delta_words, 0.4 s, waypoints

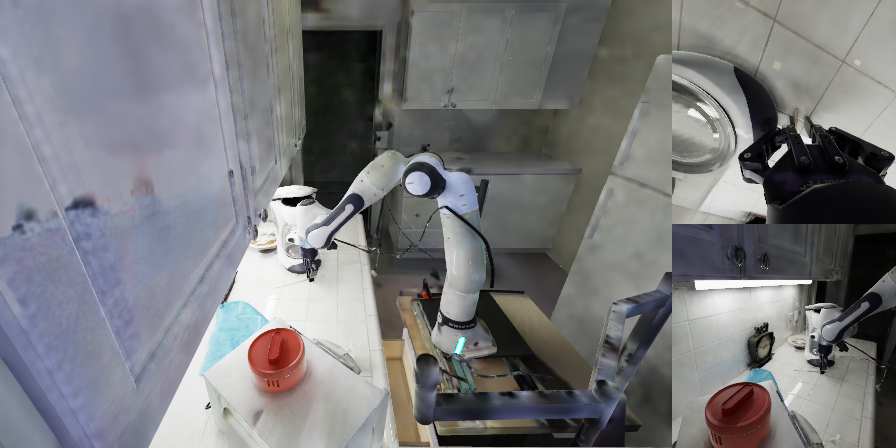R -108 790 1073, 0 100 2, 42 2 -91, 24. Camera 999, 0 45 89, 100 0 0

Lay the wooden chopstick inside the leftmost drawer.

R left 3 down 5 away 1 tipaway 0 close 24
